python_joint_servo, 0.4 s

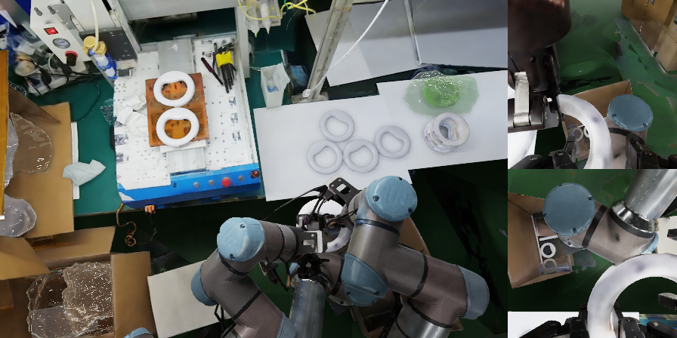R joints 40 -139 109 -59 -90 -27, 178 -311 372, 0 0 -100, 38 93 0, 28. L joints 15 -96 102 -128 -117 -142, 153 -226 388, -32 -55 -77, -87 50 0, 55. Camera 197 -60 1220, 24 -14 -96, -49 -87 0
right.servo_j([0.706, -2.425, 1.900, -1.038, -1.573, -0.468])
right.gripper.move(0.028)
left.servo_j([0.259, -1.670, 1.788, -2.226, -2.048, -2.483])
left.gripper.move(0.055)

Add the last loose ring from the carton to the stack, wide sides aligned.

right.servo_j([0.656, -2.435, 1.900, -1.028, -1.574, -0.519])
right.gripper.move(0.000)
left.servo_j([0.277, -1.689, 1.745, -2.155, -2.057, -2.466])
